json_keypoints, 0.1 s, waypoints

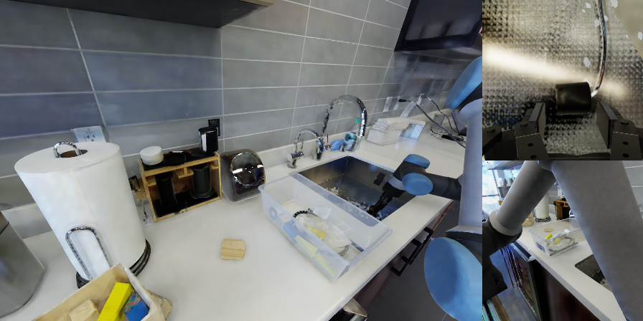R 399 -500 36, 18 3 -98, 17 -98 0, 44. Camera 232 462 636, 73 -52 -45, -58 -82 2
{"arm": {"points": [377.0, -503.9, 154.4, 393.6, -468.7, 36.5, 404.6, -531.4, 36.5]}}

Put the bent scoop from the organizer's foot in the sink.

{"arm": {"points": [376.2, -503.8, 158.2, 393.3, -465.7, 40.4, 404.9, -534.5, 40.5]}}
